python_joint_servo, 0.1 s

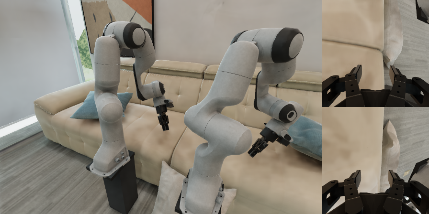R joints -28 19 -10 -133 10 114 6, 286 -452 63, -41 45 -79, -89 1 47, 50. L joints -38 8 22 -150 -46 128 61, 296 66 73, -41 -43 -80, -89 0 46, 50. Camera -513 -274 659, 82 38 -44, 42 -91 0
right.servo_j([-0.484, 0.335, -0.183, -2.319, 0.167, 1.988, 0.107])
right.gripper.move(0.050)
left.servo_j([-0.665, 0.137, 0.388, -2.624, -0.808, 2.227, 1.071])
left.gripper.move(0.050)

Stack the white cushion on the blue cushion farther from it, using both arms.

right.servo_j([-0.509, 0.319, -0.197, -2.413, 0.179, 2.078, 0.058])
left.servo_j([-0.681, 0.150, 0.346, -2.690, -0.920, 2.297, 1.165])
